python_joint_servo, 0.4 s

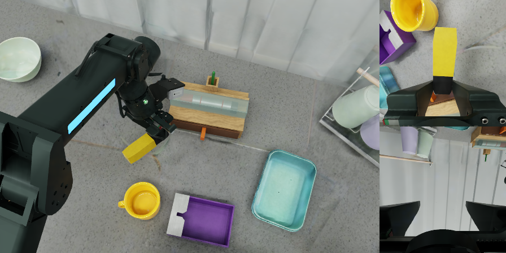R joints 3 12 1 8 -1 -4, 257 -237 287, 99 8 -11, -9 99 -5, 86. L joints -8 150 128 -73 20 25, 459 134 92, -18 -32 -93, 48 80 -37, 32. Camera 210 0 780, 38 9 -92, 24 -97 0
right.servo_j([0.058, 0.210, 0.021, 0.143, -0.013, -0.070])
right.gripper.move(0.086)
left.servo_j([-0.142, 2.620, 2.241, -1.277, 0.350, 0.431])
left.gripper.move(0.032)

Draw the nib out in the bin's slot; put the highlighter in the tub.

right.servo_j([0.128, 0.658, 0.051, 0.627, -0.156, -0.236])
right.gripper.move(0.054)
left.servo_j([-0.165, 2.692, 2.410, -1.433, 0.498, 0.191])
left.gripper.move(0.000)
